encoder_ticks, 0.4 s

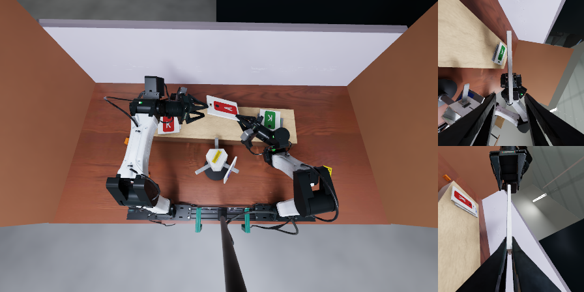R joints 11 94 38 70 -48 -55, 378 -52 265, 50 85 15, 30 -34 89, 7. L joints 1 98 97 -57 62 -45, 379 93 320, 23 -89 -40, 26 -34 90, 44. Camera 23 32 896, 34 -1 -94, 1 -100 1
2177,3122,2480,2839,1501,1424,7,2062,3165,3150,1396,2758,1535,44

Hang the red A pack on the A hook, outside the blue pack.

2177,3122,2480,2839,1501,1424,0,2021,3141,3099,1486,2722,1443,44
